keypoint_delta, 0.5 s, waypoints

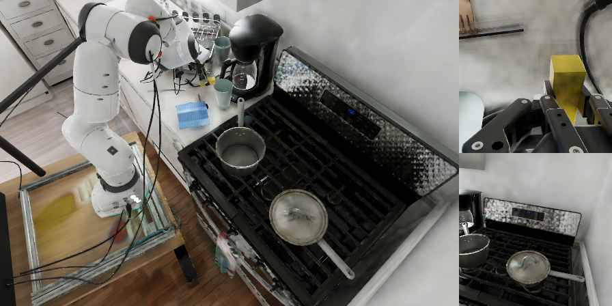R -115 926 1028, 29 96 7, -18 -2 98, 28. Camera 976, 0 84 54, 100 0 0

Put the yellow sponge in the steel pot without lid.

R464377426490501523500502469
